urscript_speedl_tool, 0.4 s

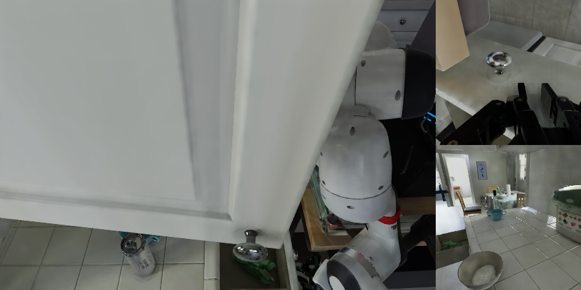R 242 915 286, -33 80 51, 0 54 -84, 20. Camera 819, 0 75 66, 100 0 0

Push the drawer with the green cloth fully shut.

speedl(in_tool([-0.126, 0.004, 0.063, 0.05, -0.26, -0.02]), a=5)
rq_move(193)
